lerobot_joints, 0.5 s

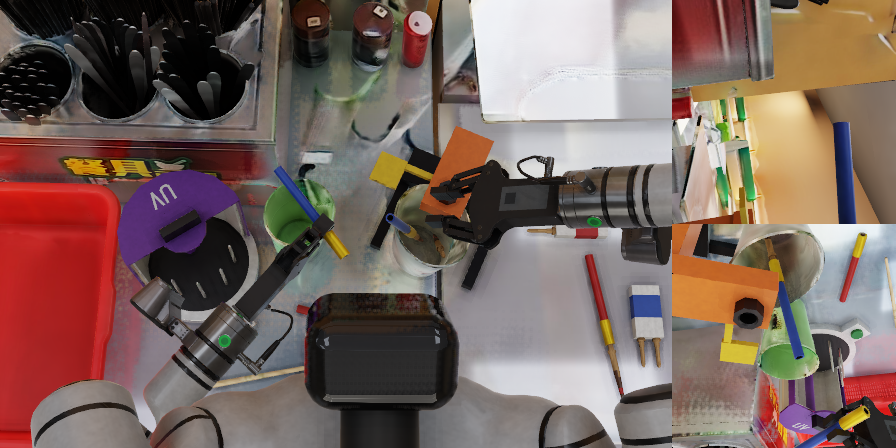R joints 16 44 -97 -120 -47 -50 -52, 261 -76 337, 16 80 -57, -98 20 0, 25. L joints 30 -100 135 101 10 40 -106, 271 51 249, 74 -67 10, -15 -2 99, 11. Camera -62 38 1220, 33 0 -95, -1 -100 0
{"right_j1.pos": 16.4, "right_j2.pos": 44.3, "right_j3.pos": -97.1, "right_j4.pos": -120.1, "right_j5.pos": -47.3, "right_j6.pos": -50.3, "right_j7.pos": -52.3, "right_grip.pos": 38, "left_j1.pos": 30.4, "left_j2.pos": -99.9, "left_j3.pos": 135.3, "left_j4.pos": 101.3, "left_j5.pos": 9.7, "left_j6.pos": 39.7, "left_j7.pos": -105.5, "left_grip.pos": 17}

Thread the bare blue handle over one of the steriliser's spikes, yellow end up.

{"right_j1.pos": 16.4, "right_j2.pos": 44.3, "right_j3.pos": -97.1, "right_j4.pos": -120.1, "right_j5.pos": -47.3, "right_j6.pos": -50.3, "right_j7.pos": -52.3, "right_grip.pos": 39, "left_j1.pos": 23.6, "left_j2.pos": -93.1, "left_j3.pos": 144.2, "left_j4.pos": 102.9, "left_j5.pos": -11.8, "left_j6.pos": 37.9, "left_j7.pos": -148.8, "left_grip.pos": 0}
